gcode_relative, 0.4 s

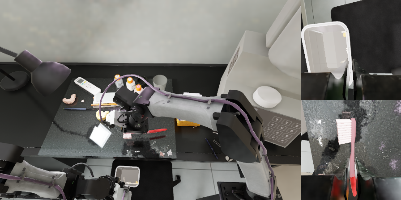R 213 10 54, -2 33 -94, 99 11 1, 9. L 22 71 -53, 12 -69 -71, -96 10 -26, 6. Camera -51 -62 663, 58 4 -81, 4 -100 -2

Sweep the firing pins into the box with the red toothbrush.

T1 G91 G1 X39.5 Y-9.0 Z-2.4 A0.2 B0.3 C-4.4 S0.0
T2 G91 G1 X0.6 Y7.7 Z58.0 A0.8 B4.1 C0.7 S0.0
